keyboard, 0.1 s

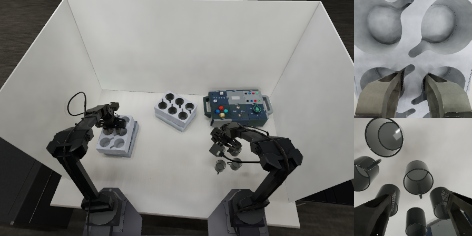R 216 939 409, 0 100 2, -77 -2 64, 67. L -347 923 483, 1 100 -3, 100 -1 -9, 27. Camera 1030, -2 85 53, 100 2 0

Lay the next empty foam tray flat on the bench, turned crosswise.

L> x19
